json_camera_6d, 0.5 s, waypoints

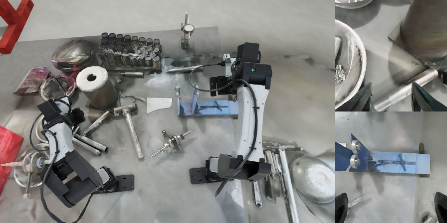R 224 -92 694, 0 1 100, 100 -7 0, 98. L -432 17 844, -15 -19 97, 92 -39 6, 46. Camera 873, -2 -48 -88
{"right": {"position": [0.224, -0.092, 0.694], "rotation": [-0.070, -0.998, 0.008, 0.998, -0.070, 0.003], "gripper": 0.098}, "left": {"position": [-0.432, 0.017, 0.844], "rotation": [-0.370, -0.899, -0.233, 0.918, -0.393, 0.061], "gripper": 0.046}}

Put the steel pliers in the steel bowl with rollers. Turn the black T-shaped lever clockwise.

{"right": {"position": [0.224, -0.092, 0.694], "rotation": [-0.070, -0.998, 0.008, 0.998, -0.070, 0.004], "gripper": 0.098}, "left": {"position": [-0.247, -0.036, 0.870], "rotation": [-0.754, -0.656, -0.047, 0.632, -0.742, 0.222], "gripper": 0.047}}
